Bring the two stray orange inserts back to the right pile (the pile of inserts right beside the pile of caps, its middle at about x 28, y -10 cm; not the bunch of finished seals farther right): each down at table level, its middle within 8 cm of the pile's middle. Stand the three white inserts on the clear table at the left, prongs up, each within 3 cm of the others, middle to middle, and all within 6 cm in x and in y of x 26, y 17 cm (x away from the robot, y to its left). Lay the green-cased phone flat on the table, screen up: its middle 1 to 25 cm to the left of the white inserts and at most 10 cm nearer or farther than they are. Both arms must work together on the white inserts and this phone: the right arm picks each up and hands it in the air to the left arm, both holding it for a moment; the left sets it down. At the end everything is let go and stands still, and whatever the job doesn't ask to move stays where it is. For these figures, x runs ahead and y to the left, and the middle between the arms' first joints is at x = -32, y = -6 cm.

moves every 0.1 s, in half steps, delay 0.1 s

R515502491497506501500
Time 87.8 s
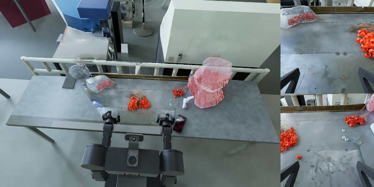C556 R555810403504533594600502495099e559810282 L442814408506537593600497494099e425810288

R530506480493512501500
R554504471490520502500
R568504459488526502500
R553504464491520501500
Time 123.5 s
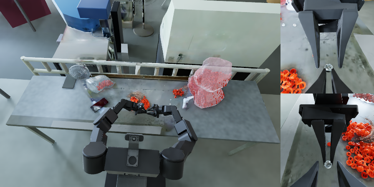C556 R517814410411545512513499599031e593774342 L517817410588546488486500401008e424773367

R583500525496520494500 L421502512499478502500
R562496522497518497500 L439504504500486500500
R541494520499522497500 L446500505502486501500
R530496517497530497500 L445492507502482501500
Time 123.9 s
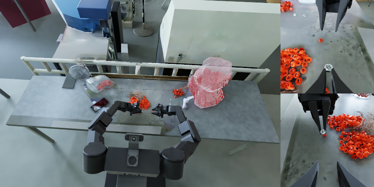C556 R527814413414547519522501598031e598772339 L505818413588548498499499400008e414776361

R525496502499522497500 L447490501503486499500
R529496499499520497500 L430504507500482504500
R533490514497528497500 L431498509499480502500
R528486510498522499500 L445494502502486501500
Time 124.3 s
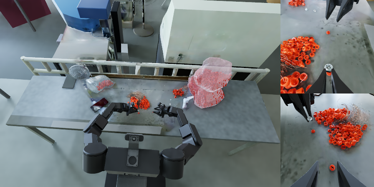C556 R532815416421551533540503592031e600775334 L495818415587549509511499401008e407778356

R531490509499522497500 L438500508501484503500
R538490518499530497500 L434496513499480502500
R530488511500522500500 L443496510501484503500
R533488510499522497500 L438500517501482503500
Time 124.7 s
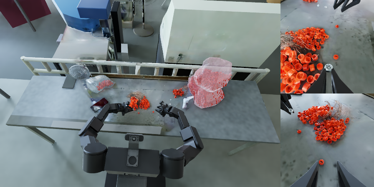C556 R538815420429554546556503583031e602776329 L484817417585550520523498403008e399779350

R540488519497530497500 L437498525501478503500
R530486511500520500500 L446496518499484502500
R530488511499522497500 L442498523501482503500
R540492517498530495500 L441498536501476503500e486504481
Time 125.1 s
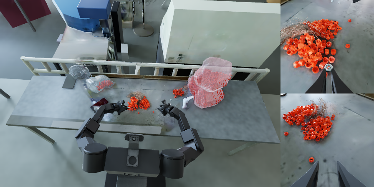C556 R544814423440557556570503572031e602778326 L474817422581551530536499407008e394779346

R527488509500520500500 L452500525499482502500
R522488509498520499500 L447500527499482502500
R530492515497530497500 L438504539498478506500
R519488511501522498500 L443506532498480504500
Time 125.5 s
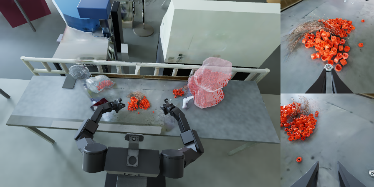C556 R552814427454561564582502557031e602780324 L466816428576551540547500412008e393779344

R509490508500520500500 L443508532498478504500
R513494514499530497500 L442510534498474506500
R526494524500524500500 L446518529498476506500
R535498530499512502500 L452526521497484503500
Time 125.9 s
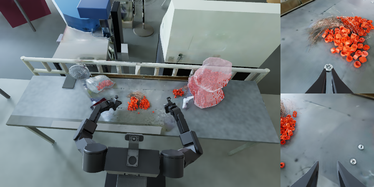C556 R559814430470563571592499540031e601781323 L458816435568553551560501420008e392779343

R558502538497514501500 L458528517497488503500
R551500533499514502500 L464524513498490504500
R538510523499510502500 L476520509
R530522517499508502500 L482524505
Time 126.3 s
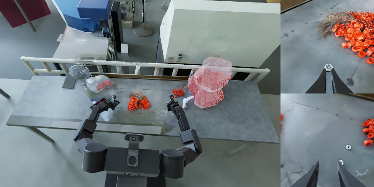C556 R566814434475564572594499533031e601780325 L453820438564553555565500424008e391779343

R531524520497508501500 L482530505
R522520516 L483528504
R513514516500504500500 L488524503
R508512512 L493518501
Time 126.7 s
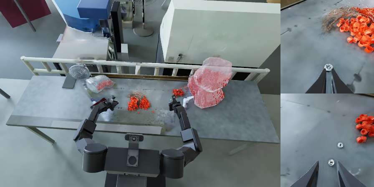C556 R572818437478565573595499530031e601780326 L449823438563554556566500425008e392779343

R501514509 L497514503
R499514508 L501512503
R498516506 L501514503
R496518505 L502514501
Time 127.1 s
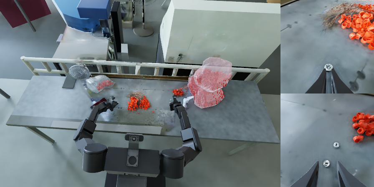C556 R574820438479564574596499529031e600780327 L449826439563554556567500426008e392779343

R494516504 L502512501
R493510506 L502508501
R491504505 L502506501
R491502505 L504504502
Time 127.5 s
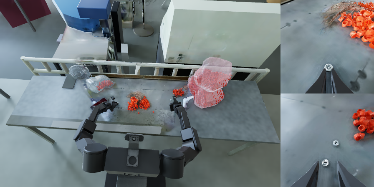C556 R574822438479565573596499528031e600780327 L449827438563554556567500426008e392779343

R489502504 L504504502
R490502502
R492502503
hold
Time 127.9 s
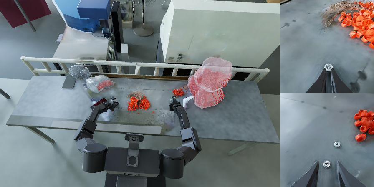C556 R573822439478565573596499529031e599780328 L449827439562554556567501425008e392779344

hold
hold
hold
R498504499 L500500500500500500509
R498508499 L500500500500500500509
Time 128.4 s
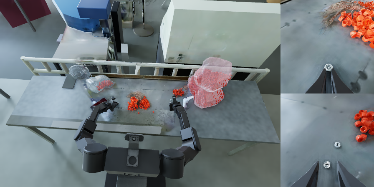C556 R573822439478564573596499529031e599780328 L449827439562555556567501425009e392779344

R499514497 L500502500498500499507
R499520497
R500518496
R500518496
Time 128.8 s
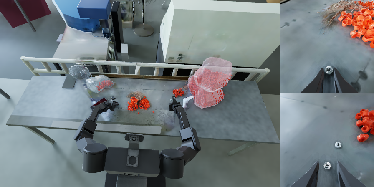C556 R573824439478564574596499529031e599780329 L449827439562555556566500425016e393779344

R500518496
R498520495
R498518495
R500510496
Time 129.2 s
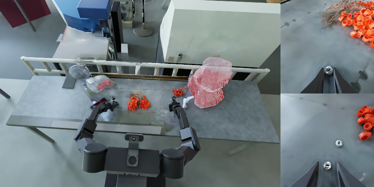C556 R573826439478564574596499529031e598781329 L449827439562555556566500425016e393779344

R500508496
R501506494
R501506494
R502506496
hold
R501504498
R502502496
R501504498
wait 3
R501500498
R500498496
R502496496
R502492496
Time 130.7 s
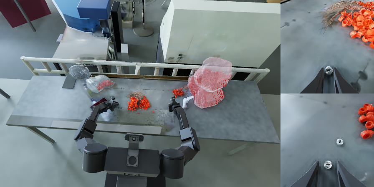C556 R573827439478564573596499529031e598781329 L449827439563555556566500425016e393779344

R502494496
R502496496
R501498498
hold
R503500497
R503498497
R502498496
R502498496
R503498497
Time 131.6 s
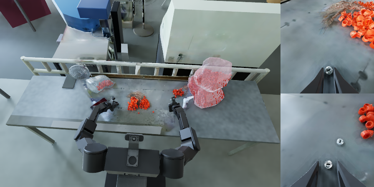C556 R573827439478564574596499529031e598781329 L449827439563555556566500425016e393779344

R503498497
hold
hold
hold
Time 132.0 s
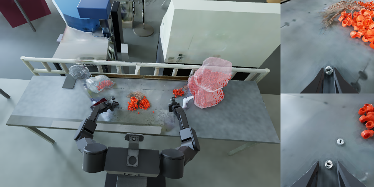C556 R572827439478564574596500529031e598781328 L449827439563555556566500425016e393779344

hold
hold
R500500500500500500469
R500500500500500500469
R500500500500500500482
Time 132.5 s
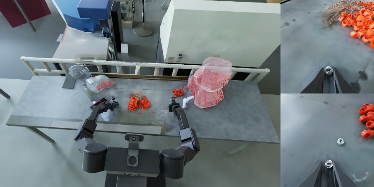C556 R572827438478564574596500529012e598781328 L449827439563555556566500425016e393779344

R499500502500500500495
R499500502500500500495
R500500500500500500495
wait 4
R500496500 L500488500500500500515
R499494502 L500476500500500500515
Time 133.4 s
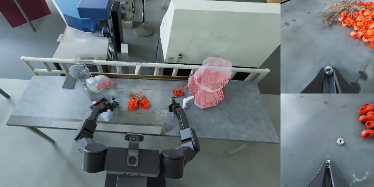C556 R573827438478564574596500529006e598781328 L449827439563555555566499425019e393779344

R499486502 L508454497504500502509
R499478502 L518434493
R499458502 L534434486508510497500
R503440503 L533458479505516498500
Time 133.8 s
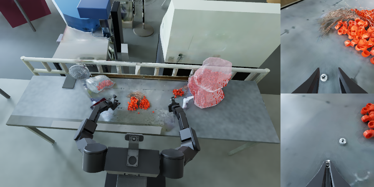C556 R571826438477566572595500530006e598781328 L453820438563555555566499425030e392779344

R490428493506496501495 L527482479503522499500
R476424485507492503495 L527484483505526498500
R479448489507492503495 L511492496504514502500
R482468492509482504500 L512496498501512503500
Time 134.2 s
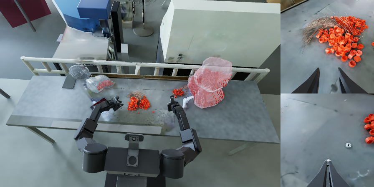C556 R566817435473565571594501534002e600780326 L461816433573552545553498415030e393778345

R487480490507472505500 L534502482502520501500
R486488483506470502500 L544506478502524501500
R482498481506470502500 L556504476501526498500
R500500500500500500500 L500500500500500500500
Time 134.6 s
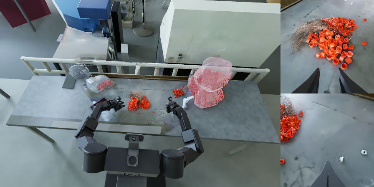C556 R558815430455560566584503554000e602779325 L467816429579551534541498409030e394777348

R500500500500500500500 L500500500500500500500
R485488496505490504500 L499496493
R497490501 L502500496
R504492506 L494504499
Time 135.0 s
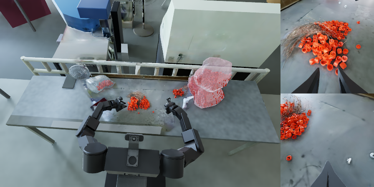C556 R556815429452560564581503558000e603778325 L470816428581550532538497408030e395777349

R504492506 L492504499
R509494510503508499530 L492504499
R513494516501514498530
R513496521499522497524
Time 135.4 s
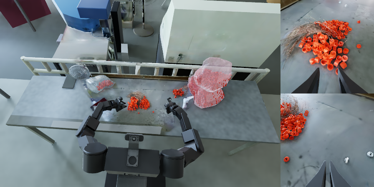C556 R558815430455560566584503555016e602779325 L470816428580550532538498408030e395777349

R516498524501530498505
R505494528502532501500
R501494529500530500500
R503490529502530501500
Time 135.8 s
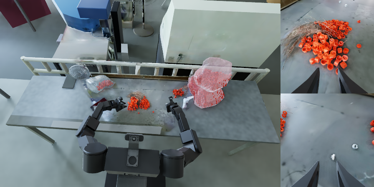C556 R564817434473563572594501535029e600782325 L470816428580551532538498408030e395777349

R506490527502530501500
R498490519502518501500
R494494515504514502500
R504494517502518501500
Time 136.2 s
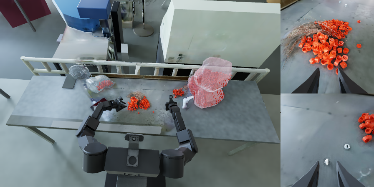C556 R566818438487564576598499518029e595785327 L469816428580551532538498408030e395777349

R497494512501512503500
R495500511
R502504512
R506508511
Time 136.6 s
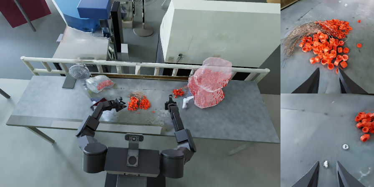C556 R566818439491564576599500512029e593786327 L469816428580551532538498408030e395777349

R506510511
R502506510
R501500509
R499496508
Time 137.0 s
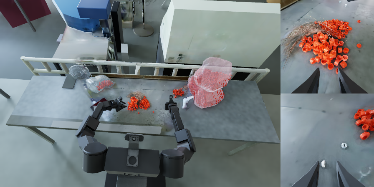C556 R567821439491565576599500511029e592786328 L469816428580551532538498408030e395777349

R499494508
R499494508
R499494508
R501494507
R503496503
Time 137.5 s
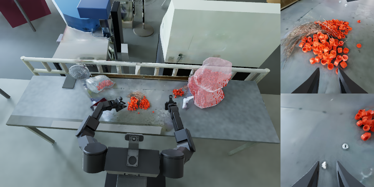C556 R566821440491564576599500511029e592786328 L469816428580551532538498408030e395777349

hold
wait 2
R498504504
R496508505
R491514505
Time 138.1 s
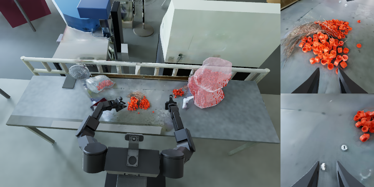C556 R567821440492564576599500511029e591786328 L469816428580551532538498408030e395777349

R489520506
R489522504
R493522501
R494518499
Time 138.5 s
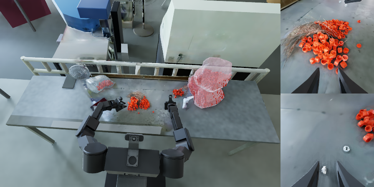C556 R566823442492563577600500510029e590787329 L469816428580551532538498408030e395777349

R494516498
R494512498
R496508498
R501506498
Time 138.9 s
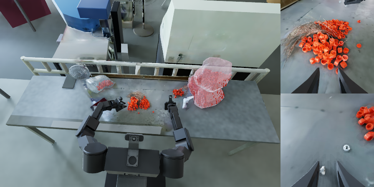C556 R567825442492564577600500510029e589787330 L469816428580551532538498408030e395777349

R503504499
R505504498
R509502499
R513502499
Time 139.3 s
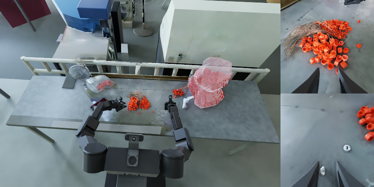C556 R567825442492564577599500511029e589787330 L469816428580551532538498408030e395777349

R513502499
R513502499
R516502498
R518500499
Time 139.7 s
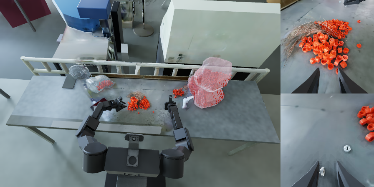C556 R567826442491564577599501511029e589787330 L469816428580551532538498408030e395777349

R520500498
R519494495
R518488493
R509482489
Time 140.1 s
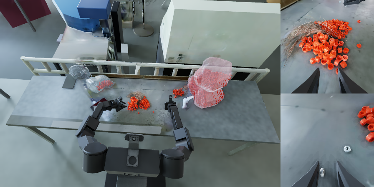C556 R567826442490564576599501512029e590787330 L469816428580551532538498408030e395777349

R499476487
R495478487
R498490484
R506498485
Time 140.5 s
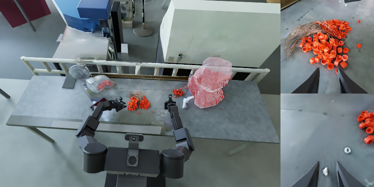C556 R565822442490563577599501512029e590787330 L469816428580551532538498408030e395777349

R509498489
R510496491
R512498492
R512498492
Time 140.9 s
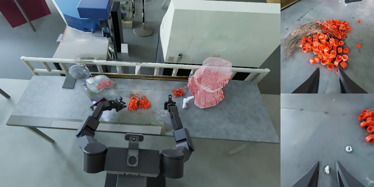C556 R565822441490563577599501512029e590787329 L469816428580551532538498408030e395777349

R511500494
R504500495
hold
hold
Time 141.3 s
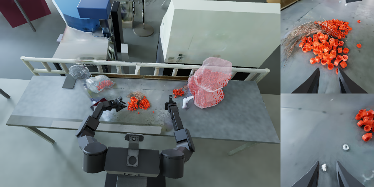C556 R566822440491563577599500512029e591787328 L469816428580551532538498408030e395777349

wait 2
R501504503
R499508506
R499516508
R499522508
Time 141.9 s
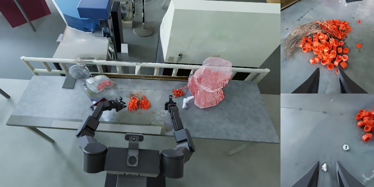C556 R567822440491563577599500511029e591787328 L469816428580551532538498408030e395777349

R496524505
R494518504
R496510505
R498508504
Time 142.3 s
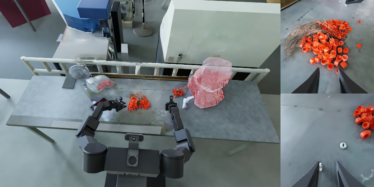C556 R568825440492563577599500510029e591787328 L469816428580551532538498408030e395777349

R502508505
R501506507
R504506506
R506504507
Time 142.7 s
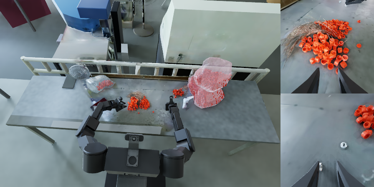C556 R568825440491563577599500511029e591787328 L469816428580551532538498408030e395777349

R510504507
R515504506
R517504505
R520504504
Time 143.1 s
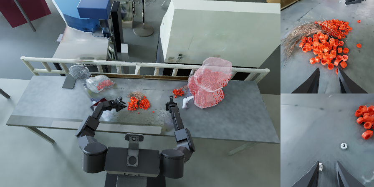C556 R569825441490563577599500512029e591786329 L469816428580551532538498408030e395777349

R520504504
R522504505
R518498503
R514494504
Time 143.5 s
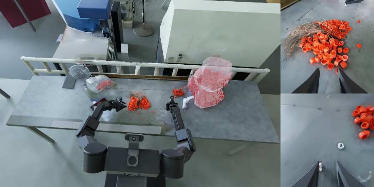C556 R570825441490563577599500512029e592786328 L469816428580551532538498408030e395777349

R502488501
R490484498
R484482497
R483486495
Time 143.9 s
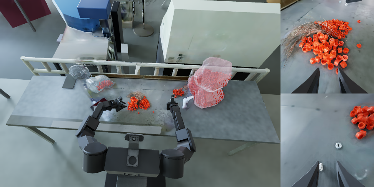C556 R570823440491564576599500511029e593786328 L469816428580551532538498408030e395777349

R485498494
R487500494
R486498496
R487498499
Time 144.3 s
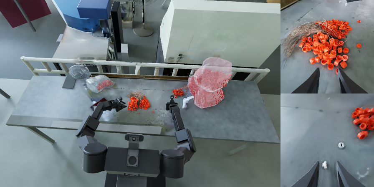C556 R569822439491564577599501511029e592786327 L469816428580551532538498408030e395777349

R491500501
R493502501
R491502501
R493502501
